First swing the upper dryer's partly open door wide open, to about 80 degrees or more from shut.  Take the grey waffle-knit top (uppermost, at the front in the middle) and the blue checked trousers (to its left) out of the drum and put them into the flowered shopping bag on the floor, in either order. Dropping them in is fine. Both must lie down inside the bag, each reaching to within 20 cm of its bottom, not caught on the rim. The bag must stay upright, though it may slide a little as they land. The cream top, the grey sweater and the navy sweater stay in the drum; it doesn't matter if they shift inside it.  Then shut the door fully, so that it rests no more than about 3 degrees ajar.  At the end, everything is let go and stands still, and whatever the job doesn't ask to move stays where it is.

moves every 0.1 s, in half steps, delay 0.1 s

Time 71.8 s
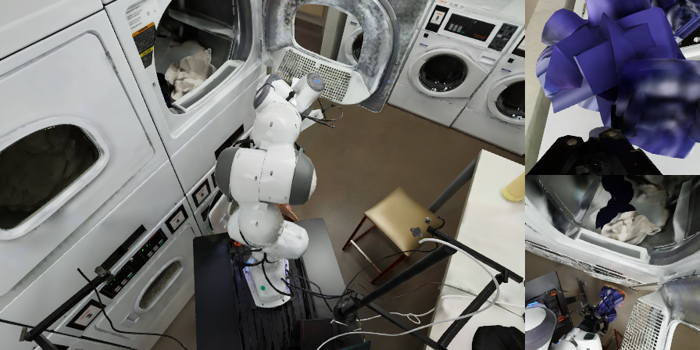C555 R517719471475588541419505441051e499624338

R520612497488492485490
R518610497488492485490
R516610498488492485490
R512610499488490487490
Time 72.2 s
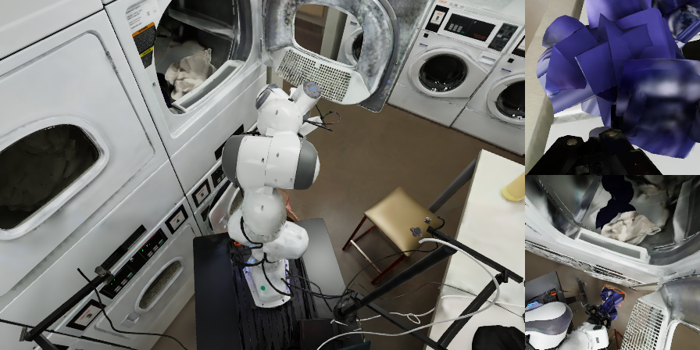C555 R519732472478591536421505440051e502624347

R512610499488490487490
R513608501489490489490
R511608503489490489490
R510600506489490489490
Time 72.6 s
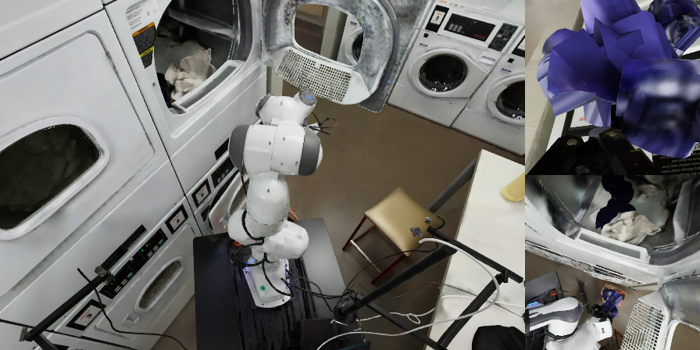C555 R521750473482594530422506437051e506627358

R508574506492490492490
R506562509494492491490
R506552507494492493490
R505546505494492493490
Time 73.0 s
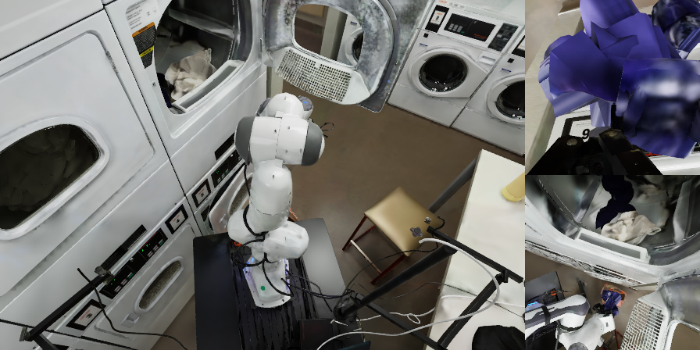C555 R522760474485595526424506435051e508630366

R505542503495494495490
R504538501496494495490
R504532499496496495490
R504528499496496495490
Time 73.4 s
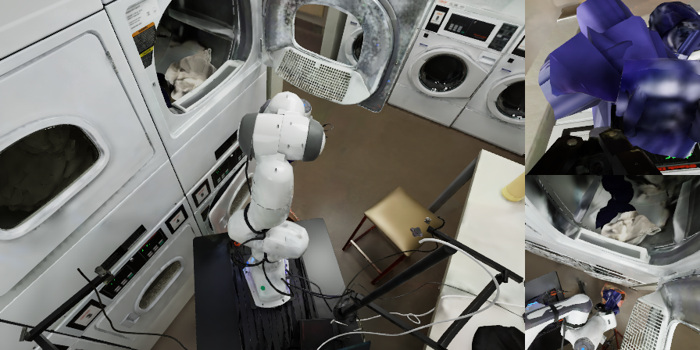C555 R522765475486596525425506434051e509632371

R501524498496496495490
R503524497497496497490
R503522497495496497490
R503518495
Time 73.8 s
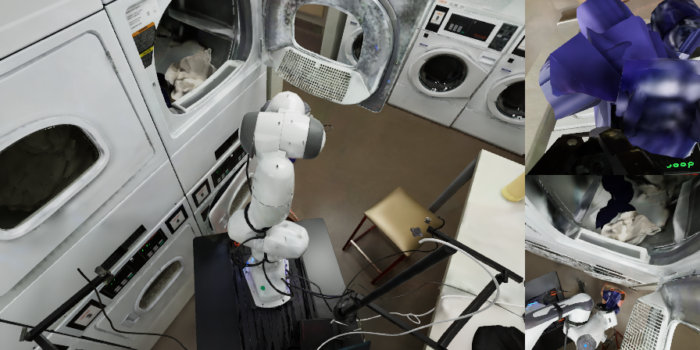C555 R522768475486596524426506433051e510633373

R503512495
R502506493
R502504493
R504502491
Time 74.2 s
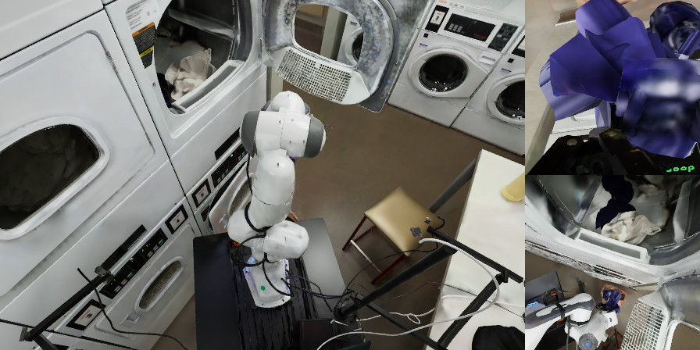C555 R522770476486596523427506432051e511633375

R502502491
R502502491
R502502493
R502502493
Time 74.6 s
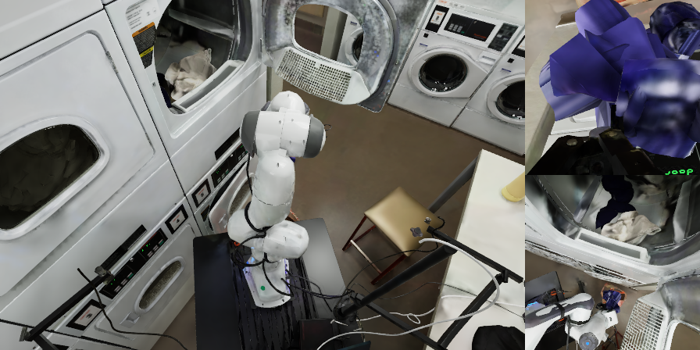C555 R523770476487597522427506432051e511633375

R502502493
R500500494
R498500494
R496500495
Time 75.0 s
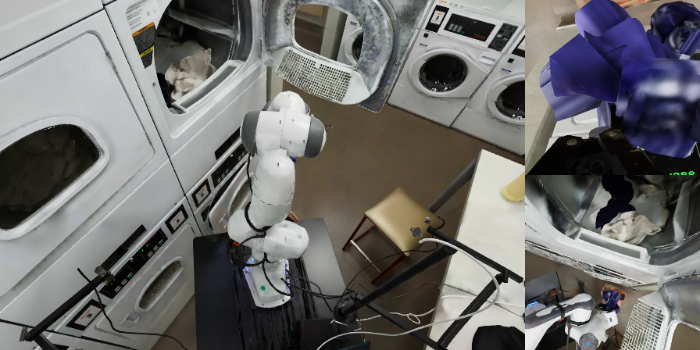C555 R523770475487597522427506432051e511634375

R495500495
R495498497
R498498499
R498496499
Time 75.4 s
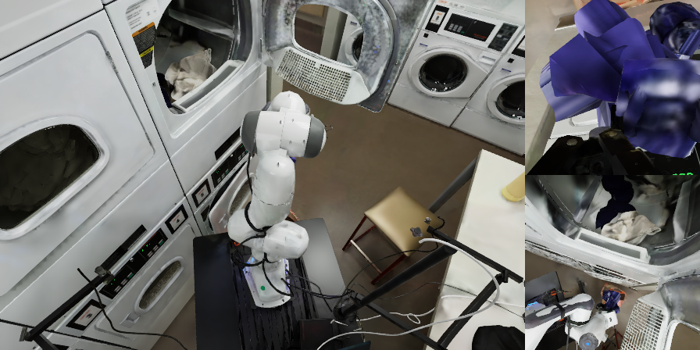C555 R523770475487597522427505432051e511633375

R498496499
hold
hold
hold
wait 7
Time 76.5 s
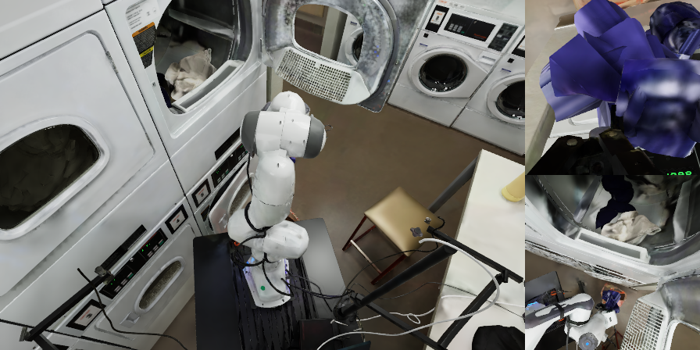C555 R523770475487597522427506432051e511633374

hold
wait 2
R501502502500500500537
R501502502500500500537
R501502502500500500537
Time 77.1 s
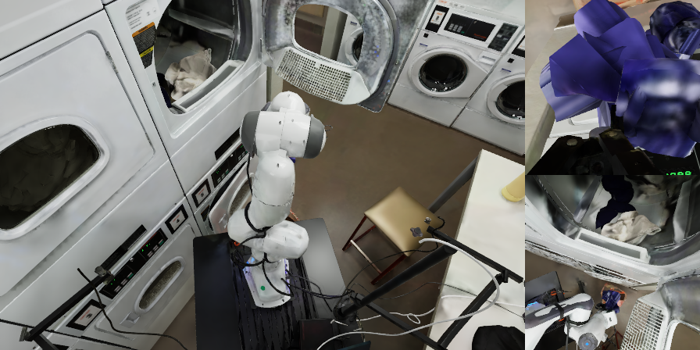C555 R523770474487597522427506432059e511633374

R501502502500500500529
R500506500500500500520
R500506500500500500510
R500506500
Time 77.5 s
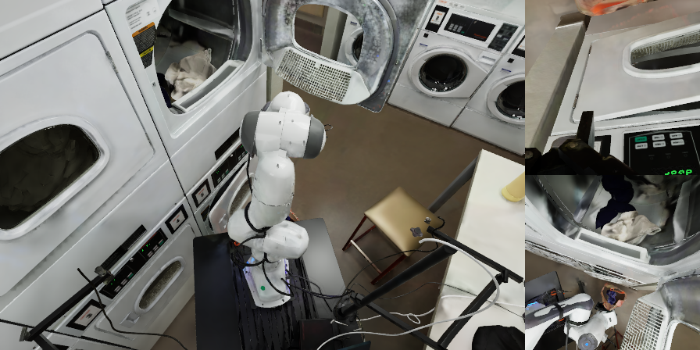C555 R523769475487597522427506432088e511633374

R500506500
R500506500
R500506500
R500506500
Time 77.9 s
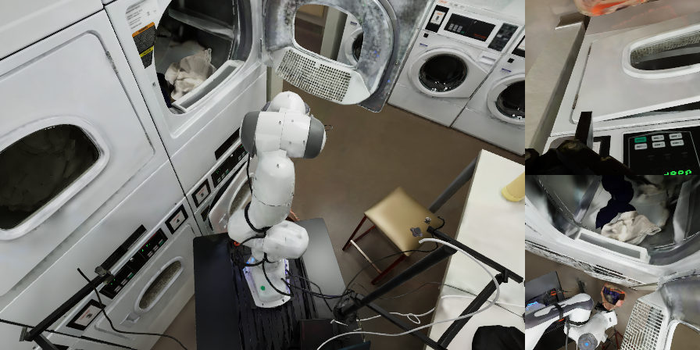C555 R523769474487597522427506432088e511633374

R501504502
R501504504
R501502504
R501502504
R501502504
R501500504
R502500506
R501500504
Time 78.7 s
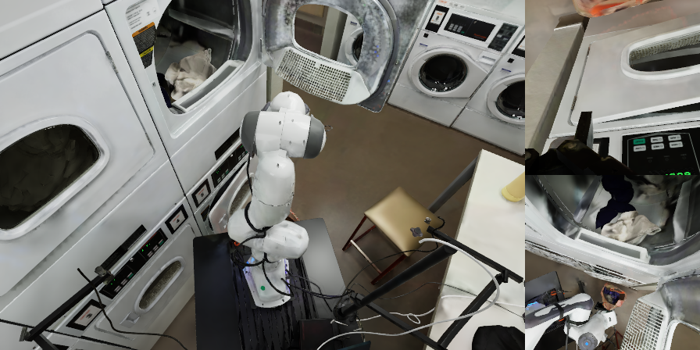C555 R523770474487597522427506432088e511633374

hold
hold
hold
R522484490505500503500
R545470475508500506500
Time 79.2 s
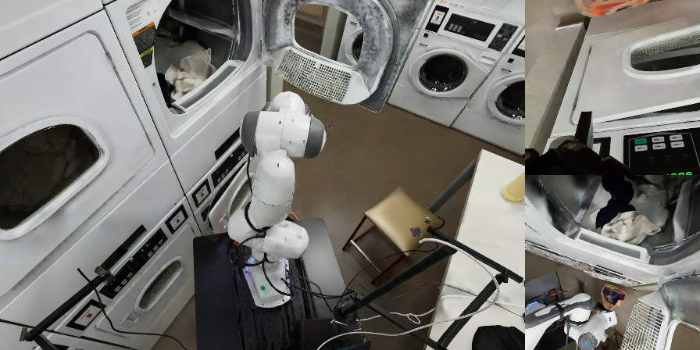C555 R523770474487597523427506432088e511633374

R545470473508498506500
R555458460510498506500
R553448450510496508500
R551442443511494509500
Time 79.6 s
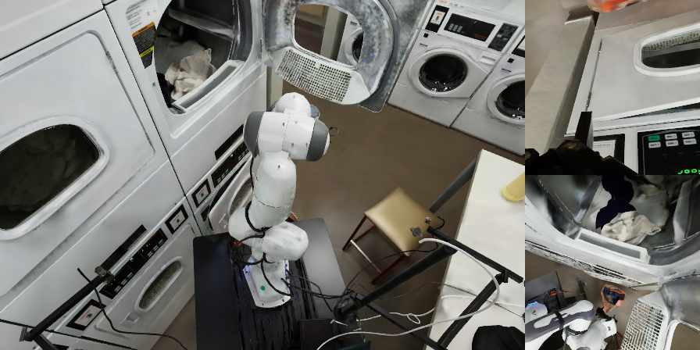C555 R533767473485595528425508434088e513632371

R555436437511494511500
R557434435513494511500
R555434435513494511500
R557434435513494511500
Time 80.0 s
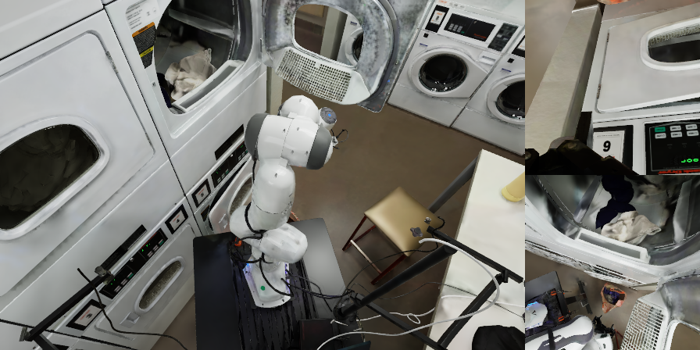C555 R542761467481592533425508434088e513630365

R555436435514492513500
R554436438514492513500
R554436440514494513460
R555436442514494513460
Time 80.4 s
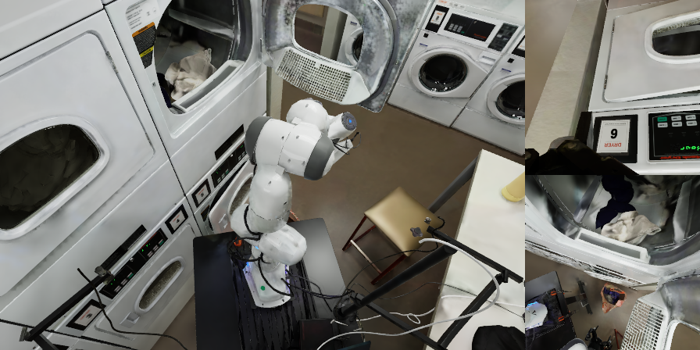C555 R555753459476589539425509434084e513627357

R551436445514494515460
R552434448514494515460
R556434454516494514460
R557434458516494514460
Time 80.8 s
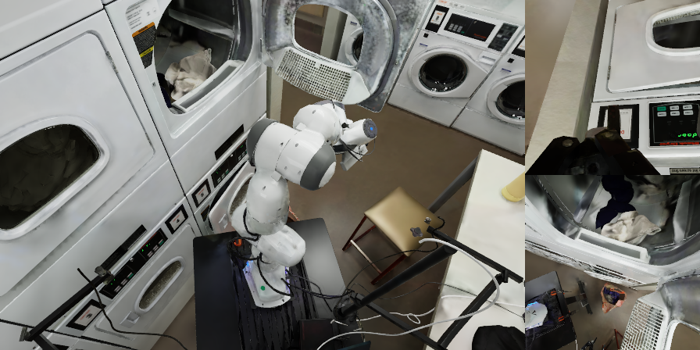C555 R564747452472585543425509434050e514626353

R560434461516494514460
R563432464516494514464
R562432469516494514474
R578426475519494518484
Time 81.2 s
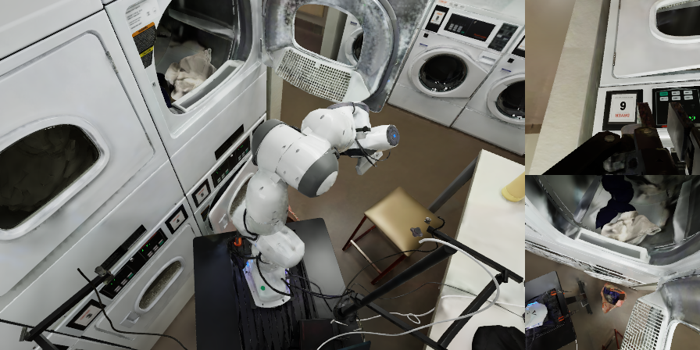C555 R576738445466580549425509434007e516626350

R594422479520494519493
R600428494517494518500
R599438506515496517500
R590448517512496515500
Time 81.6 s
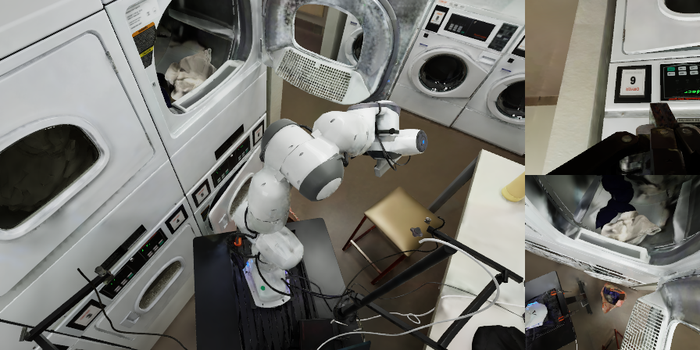C555 R588728441461574555424509435000e520627350

R583452529511494516500
R580454536508494514500
R581454540508496514500
R579454547506498515500
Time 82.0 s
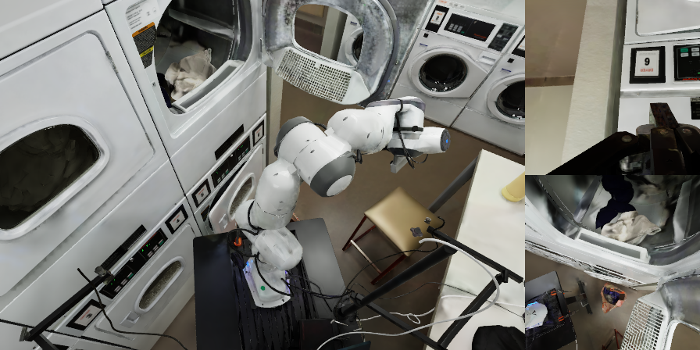C555 R601720445457568559424508436000e530632356

R578454551504500515500
R575454554504500515500
R574456559502500514500
R575456561502500514500
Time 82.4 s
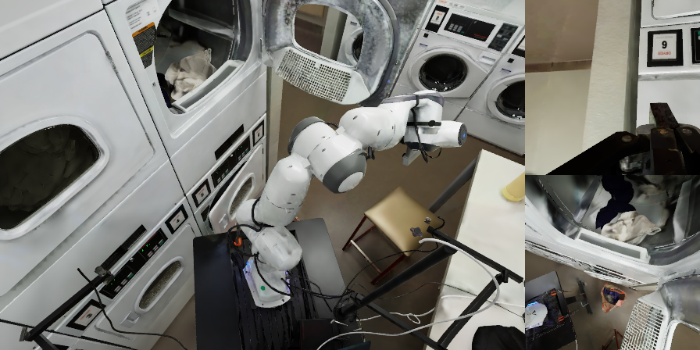C555 R612715453455564563422507437000e539637361

R573458561500500515500
R569456564500500515500
R568454567500500515500
R563452566501498512500
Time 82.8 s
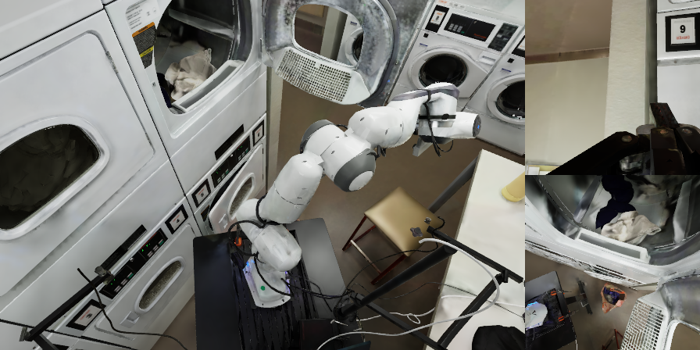C555 R622710460454561565421505439000e547644366

R539432574501492512500
R516412581499488511500
R478396580498482509500
R448390576497478505500
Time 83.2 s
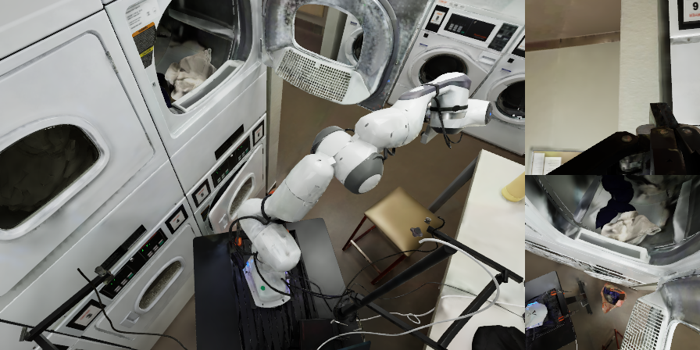C555 R628700470451557565421502438000e556654370

R453422550495482504500
R468456527494488502500
R484486509494492502500
R490502501494494502500
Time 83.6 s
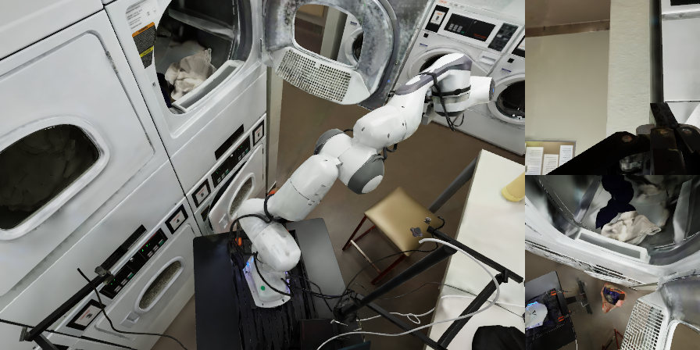C555 R623688478446556563425503433000e559660373

R489504499492494502500
R487500497493496504500
R489498497494496502500
R493498498
